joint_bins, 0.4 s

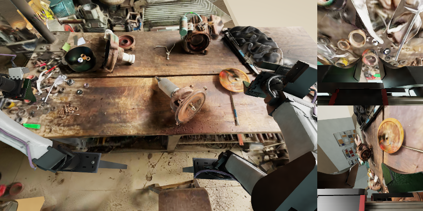R joints -29 69 41 -2 -13 83, 357 -426 184, 85 -22 -48, -47 12 -88, 76. L joints 50 125 98 -54 11 49, 285 634 29, 25 -1 -97, 0 -100 1, 50. Camera -18 -68 613, 44 4 -89, 5 -100 -2

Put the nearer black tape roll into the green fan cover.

128 128 128 128 128 128 223 99 116 158 109 128 82 29
